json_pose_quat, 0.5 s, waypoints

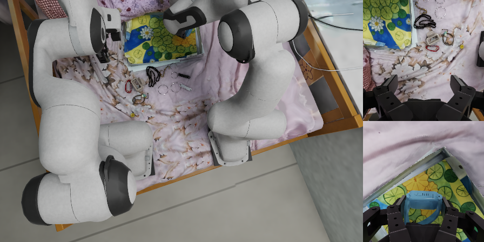R 488 -99 101, -10 -12 -99, -81 59 1, 53. L 335 220 339, -1 2 -100, -100 3 1, 85. Camera -102 9 1214, 15 -2 -99, -14 -99 0
{"right": {"position": [0.488, -0.099, 0.101], "rotation": [0.072, 0.450, -0.890, 0.034], "gripper": 0.053}, "left": {"position": [0.335, 0.220, 0.339], "rotation": [0.004, -0.697, 0.717, 0.010], "gripper": 0.085}}

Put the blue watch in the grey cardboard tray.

{"right": {"position": [0.512, -0.110, 0.056], "rotation": [0.078, 0.442, -0.893, 0.039], "gripper": 0.013}}
